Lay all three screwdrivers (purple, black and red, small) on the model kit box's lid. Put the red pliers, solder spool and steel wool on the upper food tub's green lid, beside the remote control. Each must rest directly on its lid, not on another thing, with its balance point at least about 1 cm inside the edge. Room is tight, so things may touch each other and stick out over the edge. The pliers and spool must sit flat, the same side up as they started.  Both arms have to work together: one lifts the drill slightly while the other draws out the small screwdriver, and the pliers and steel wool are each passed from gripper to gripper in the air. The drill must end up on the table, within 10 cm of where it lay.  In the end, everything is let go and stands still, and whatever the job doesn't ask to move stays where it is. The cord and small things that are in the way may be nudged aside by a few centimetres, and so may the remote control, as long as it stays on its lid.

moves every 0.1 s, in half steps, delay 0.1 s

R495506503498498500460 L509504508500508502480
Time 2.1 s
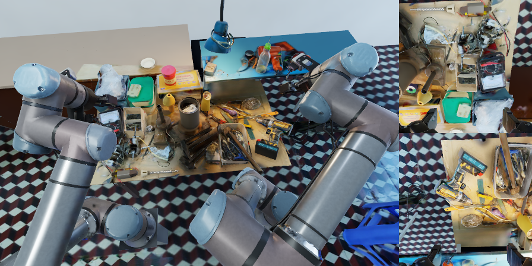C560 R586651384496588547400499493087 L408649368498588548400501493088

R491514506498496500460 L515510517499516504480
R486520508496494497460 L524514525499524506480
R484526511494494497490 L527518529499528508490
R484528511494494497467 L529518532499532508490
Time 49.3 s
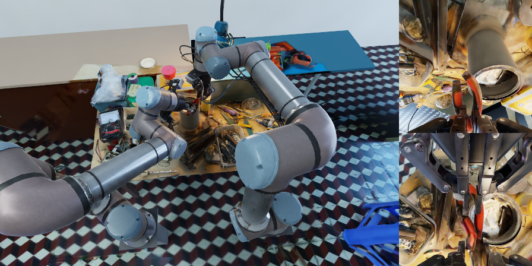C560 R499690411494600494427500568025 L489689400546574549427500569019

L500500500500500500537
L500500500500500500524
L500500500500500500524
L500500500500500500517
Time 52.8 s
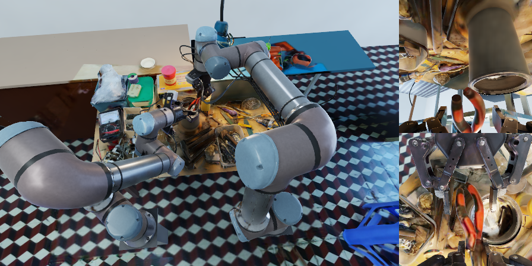C560 R499690411494600494427500568025 L490694401557550565425500566064

hold
hold
hold
L500500500500500500460
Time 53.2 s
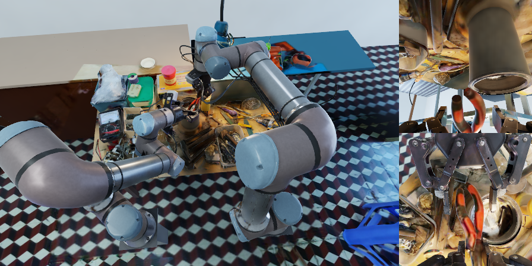C560 R499690411494600494427500568025 L490694401557550565425500566064

L500500500500500500460
L500500500500500500460
hold
L500500500500500500460
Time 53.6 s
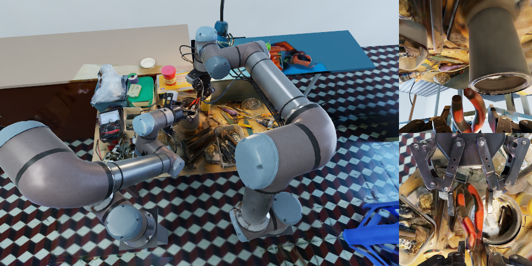C560 R499690411494600494427500568025 L490694401557550565425500566048

L498500500500498500460
L498500500500498500460
L498500500500498500460
hold
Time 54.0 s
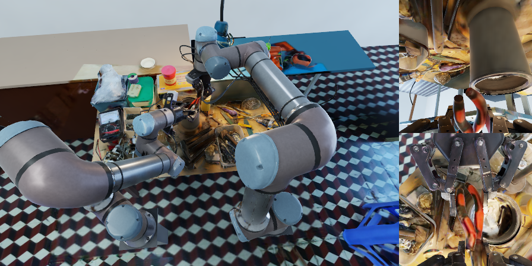C560 R499690411494600494427500568025 L490694401557550565425500566043

hold
hold
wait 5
R500500498500500500540
R500500498500500500540
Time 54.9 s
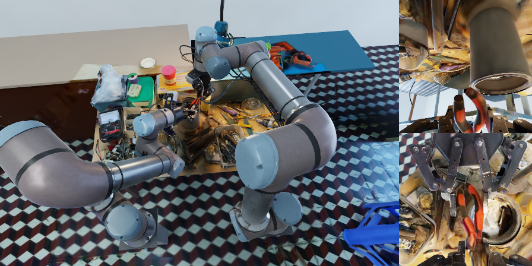C560 R499690411494600494427500568025 L490694401557550565425500566043

R500500498500500500540
R500500498500500500540
R500500500500500500540
R500500500500500500539
